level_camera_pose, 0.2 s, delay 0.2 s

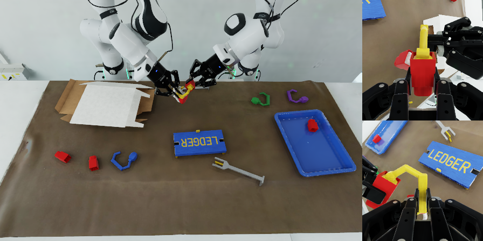R 3 676 615, 67 71 -22, -64 41 -65, 14. L 56 650 654, -72 68 -14, -69 -70 20, 31. Camera 876, 2 82 58, 100 -2 0
R501669404567571478436541435014 L514662413428568486431430520031

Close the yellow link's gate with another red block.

R503669410569569480430557457000 L515662415428560464431430521000
